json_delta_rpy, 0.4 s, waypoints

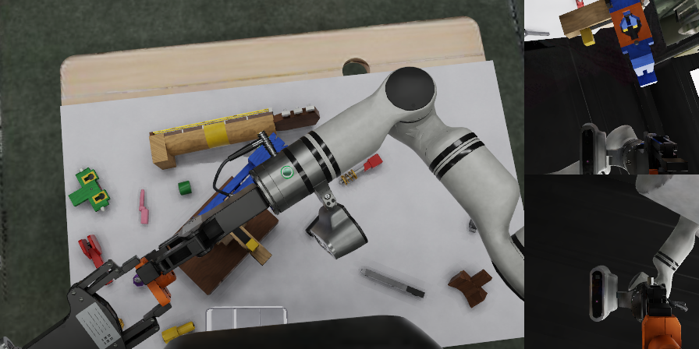R 185 126 387, -45 89 -6, -29 -9 95, 40. L 161 140 382, 49 -87 -6, 84 46 29, 51. Camera 147 14 1018, 19 -2 -98, -11 -99 0

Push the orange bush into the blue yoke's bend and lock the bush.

{"right": {"position": {"x": 4.6, "y": -8.8, "z": 1.1}, "grip": 0.67}, "left": {"rotation": {"roll": 0.0, "pitch": -0.1, "yaw": -0.1}, "grip": 0.16}}
